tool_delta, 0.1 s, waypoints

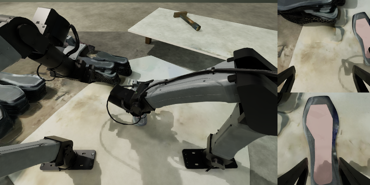R 4 484 313, 4 80 61, 100 0 -5, 52. L -219 326 333, 8 90 43, 97 2 -22, 98. Camera 548, 0 79 62, 100 0 0

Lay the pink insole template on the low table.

R500504500498504500501 L509504486497507501501
